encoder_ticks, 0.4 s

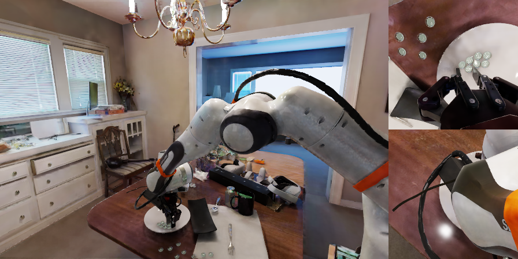R joints 16 54 -20 -90 24 139 85, 678 -13 27, -2 0 -100, 98 -17 -2, 34. Camera 123 515 621, 61 -77 -20, -78 -62 0
2234,2666,1819,1027,2321,3634,3012,34

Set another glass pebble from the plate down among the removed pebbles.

2232,2676,1824,1031,2324,3651,3013,34
